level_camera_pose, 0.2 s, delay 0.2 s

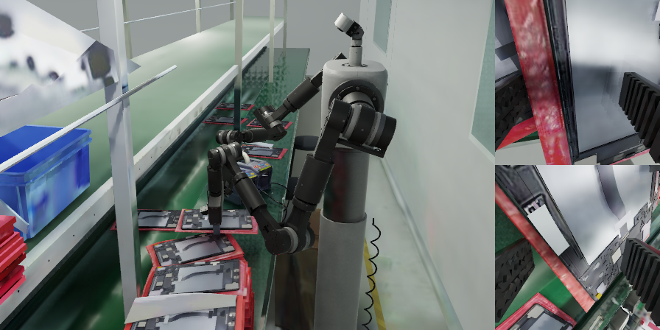R -127 783 1704, -30 76 -57, -33 -64 -69, 63. L -106 790 1552, 1 97 26, 2 -26 97, 64. Camera 930, 0 34 94, 100 0 0
R468696676470576443467436431063 L473697638501597526502474597064

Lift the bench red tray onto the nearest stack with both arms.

R465695671469574440468433434060 L472697634500596526498474596061
